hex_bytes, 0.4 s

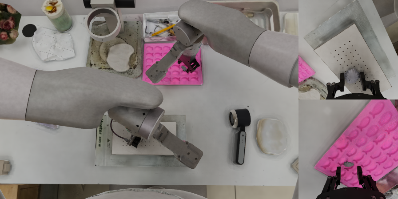R 87 833 322, 0 100 0, -66 0 75, 34. L -41 711 89, 0 100 0, -51 0 -86, 32. Camera 878, -3 97 24, 100 4 0

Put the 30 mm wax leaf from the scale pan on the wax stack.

80080080080080080087D7E37F17088007FC800876
